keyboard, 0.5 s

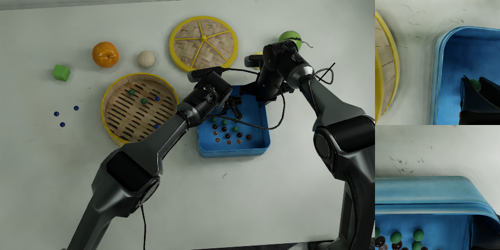R 205 830 381, 1 100 -8, 100 -1 5, 3. L 64 817 351, 6 98 19, 99 -8 10, 15. Camera 855, -1 94 35, 100 1 0

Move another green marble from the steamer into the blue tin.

R> x3 L> d1 f12 w1 k2 j1 x6
